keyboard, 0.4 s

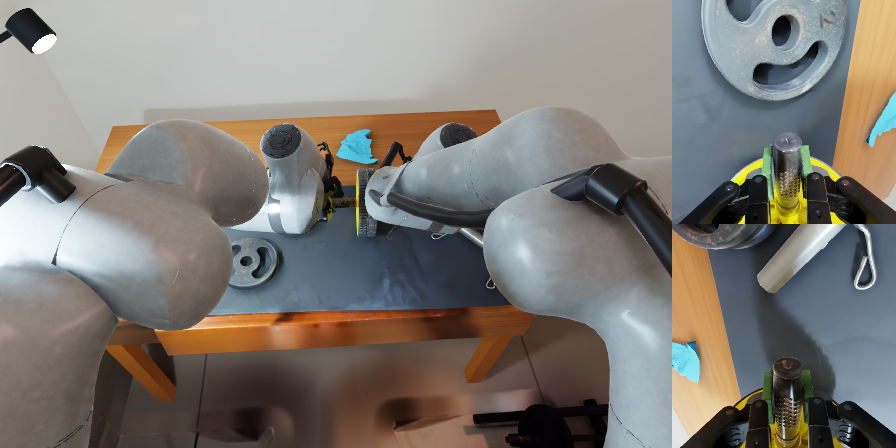R 152 783 690, -13 91 40, 5 41 -91, 26. L -22 780 689, 20 90 39, -3 -40 92, 25. Camera 859, -1 78 63, 100 1 0

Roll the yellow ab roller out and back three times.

R> d1 r1 s42 k2 x26 L> d2 r1 s42 k2 x25
